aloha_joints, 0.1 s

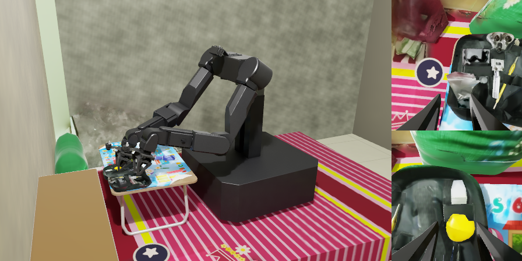R joints -44 -6 36 -42 -25 -31 54, 723 -48 22, 45 -3 -89, -7 -100 -1, 50. L joints 34 -3 -18 70 8 19 -77, 686 158 86, 42 3 -91, 6 -100 0, 38. Torso joints 300. Base. Camera 1062 1552 796, -40 -85 -34, -90 43 0
[0.589, -0.053, -0.307, 1.224, 0.144, 0.332, -1.349, 0.38, -0.768, -0.107, 0.623, -0.726, -0.440, -0.548, 0.945, 0.50, 0.300, 0.000, 0.000, 0.000]

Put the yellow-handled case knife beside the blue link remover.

[0.589, -0.053, -0.307, 1.224, 0.144, 0.332, -1.349, 0.39, -0.766, -0.105, 0.623, -0.720, -0.443, -0.548, 0.946, 0.50, 0.300, 0.000, 0.000, 0.000]
